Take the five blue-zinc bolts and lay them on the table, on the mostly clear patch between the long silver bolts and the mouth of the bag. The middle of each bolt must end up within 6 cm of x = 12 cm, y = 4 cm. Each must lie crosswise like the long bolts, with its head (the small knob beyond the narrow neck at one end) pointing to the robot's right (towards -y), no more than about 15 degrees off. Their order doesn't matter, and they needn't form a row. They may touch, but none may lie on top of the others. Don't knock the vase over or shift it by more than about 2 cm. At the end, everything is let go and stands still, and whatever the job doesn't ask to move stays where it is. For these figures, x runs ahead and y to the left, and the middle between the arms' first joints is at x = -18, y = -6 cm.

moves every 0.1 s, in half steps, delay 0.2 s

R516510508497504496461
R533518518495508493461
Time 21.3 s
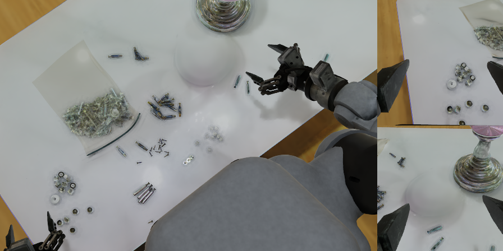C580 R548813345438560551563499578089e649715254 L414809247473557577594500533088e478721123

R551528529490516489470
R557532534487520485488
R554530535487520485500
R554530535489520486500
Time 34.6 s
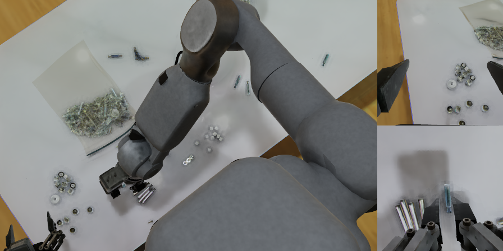C580 R465852268479597485443500582018e526719333 L414809247473557577594500533088e478721123

R559476535498528499500e557484534
R561486534498530499500e553484528
R562490537500528500500
R565494540501530498500
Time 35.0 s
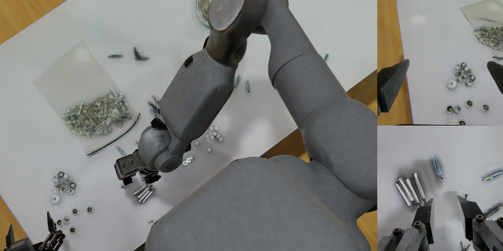C580 R475846276476597490461500592031e538717340 L414809247473557577594500533088e478721123

R568496535499530497500
R565498531498530499500e561494516
R563498535500532500500e562494514
R567500536500530500500
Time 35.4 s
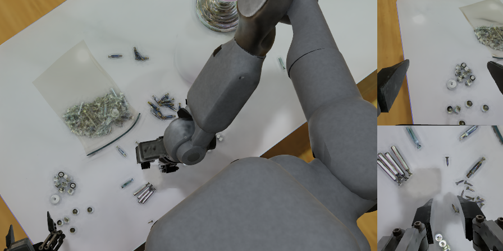C580 R487845284475597496482500598031e552716344 L414809247473557577594500533088e478721123

R568500535498530499500
R569502536499530497500
R565500536498530499500
R566502534498530499500e587502495
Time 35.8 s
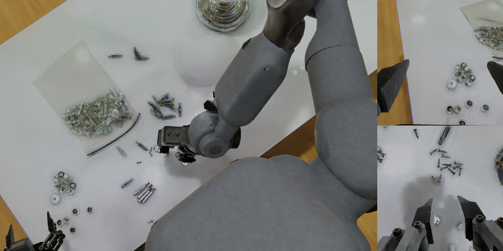C580 R499844292474597501505500600031e565715346 L414809247473557577594500533088e478721123

R567502536501532498500e589502490
R565500536500532500500
R563500535498530499500
R566500538498532499500
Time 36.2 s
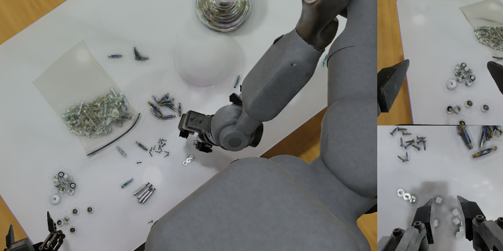C580 R512844300475597507526500596031e581714346 L414809247473557577594500533088e478721123

R564500537500532500500
R565500536501530498500
R565500536501530498500e573488477
R563500539500532500500e575488474
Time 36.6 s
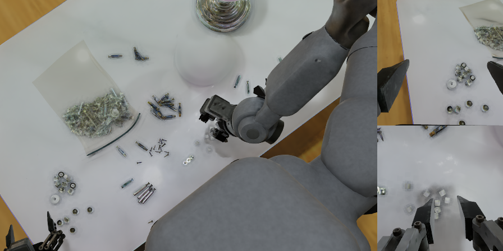C580 R525844308477597512547500588031e595711343 L414809247473557577594500533088e478721123

R564500537500532500500
R561500536500530500500
R560500533497530501500
R561500536497530501500
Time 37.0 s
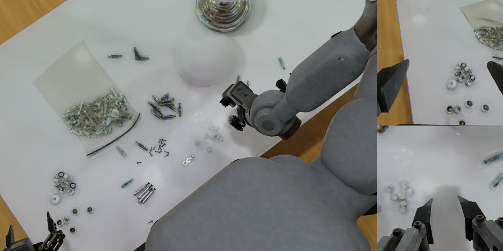C580 R538844316481597518566499575031e607708339 L414809247473557577594500533088e478721123

R562500541500530500500
R562502541502532501500e549482472
R562502541502532501500e547482472
R566502538500530500500
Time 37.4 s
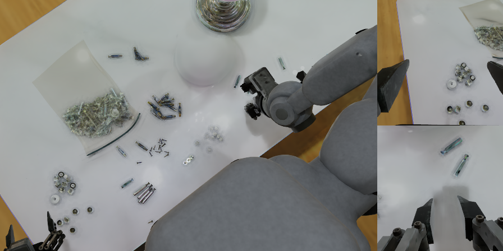C580 R550844323485597521581500559031e616703335 L414809247473557577594500533088e478721123

R562500541500530500500
R563500544500530500500
R562500543502530501500
R563500544502530501500
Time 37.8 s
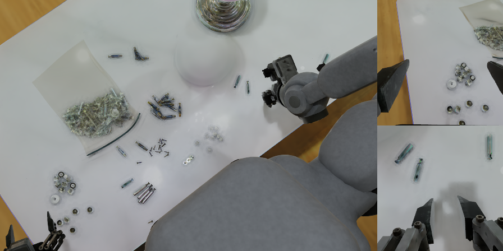C580 R563844331490597523592500539031e624699330 L414809247473557577594500533088e478721123

R562500541500530500500
R562500546502530501500
R560502546502530501500
R565504545501530498500
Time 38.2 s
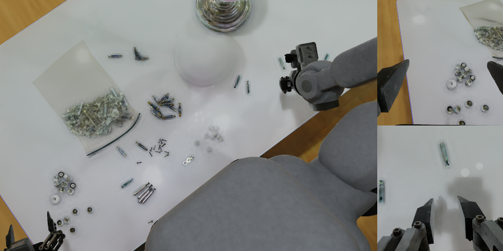C580 R575844338496597524598500518031e628694327 L414809247473557577594500533088e478721123

R562502546503530499500
R561504545502530501500
R557506543502528501500
R536504531503518499500
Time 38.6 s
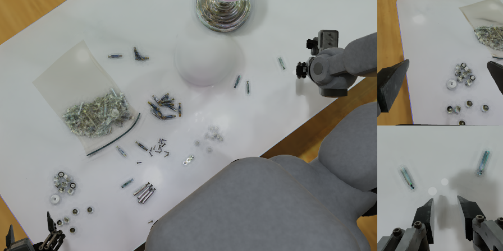C580 R588845346502597525600500496031e631692325 L414809247473557577594500533088e478721123

R529506523502518501500
R527508522502524501500e505506494
R521506521503516499500
R520506514500518500500
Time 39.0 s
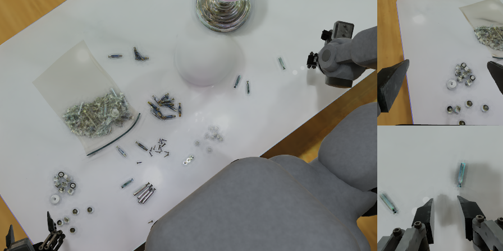C580 R596846351505597524598500479031e632691324 L414809247473557577594500533088e478721123

R522508510500524500500
R516506517503518499500
R510508511502514501500
R511510510500518500500
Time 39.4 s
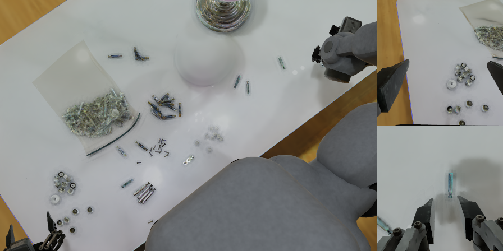C580 R600848353509597524594499465031e632692324 L414809247473557577594500533088e478721123

R510510511502518501500
R504506511502510501500
R503508508502508501500
R503512508502510501500
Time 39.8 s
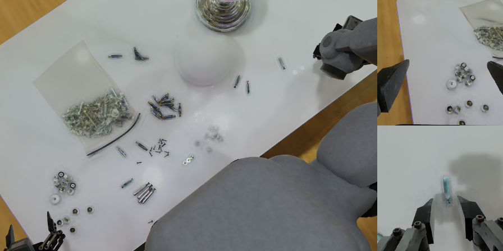C580 R602849355512597522589499454031e631694325 L414809247473557577594500533088e478721123

R501512507502508501500
R499506506
R499502506
R499500506
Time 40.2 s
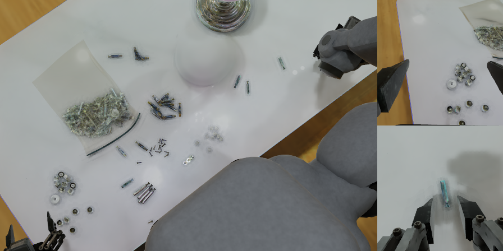C580 R603851355514597522586499449031e630695325 L414809247473557577594500533088e478721123

R497500505
R497500505
R498500504
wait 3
R505506504500494500489
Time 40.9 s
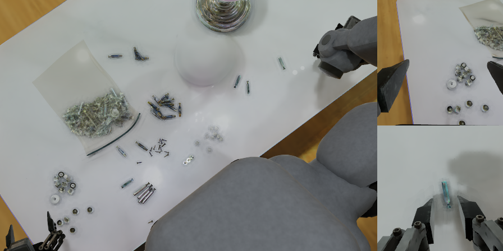C580 R603851355513597522586500449031e630695325 L414809247473557577594500533088e478721123

R510512507500486500489
R510518503498488499492
R508520497498494499500
R501518498
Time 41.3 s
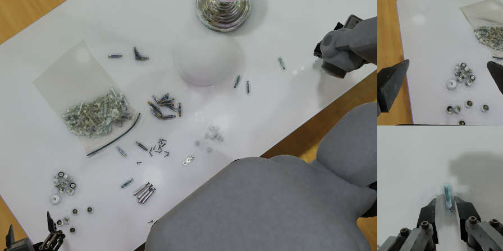C580 R604853357512597523589500454022e630696326 L414809247473557577594500533088e478721123

R502516496
R502512496
R502508496
R502506496498500499489
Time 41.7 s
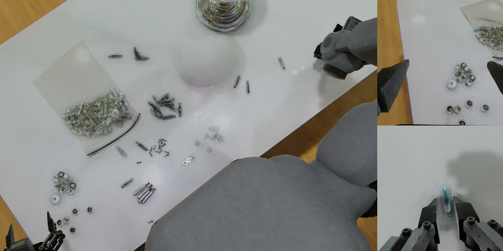C580 R604856357511597523589500455021e629698326 L414809247473557577594500533088e478721123

R501504498498500499489e506508492
R499504497500500500482e507508490
R497502496500500500487
R502492496498498499494
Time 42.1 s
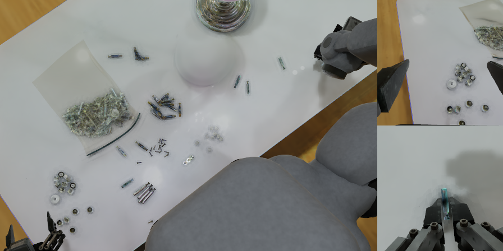C580 R604857357512597523589500455010e629699326 L414809247473557577594500533088e478721123

R502482496498498499495
R495462493500500500495
R484448492500500500495
R485466495
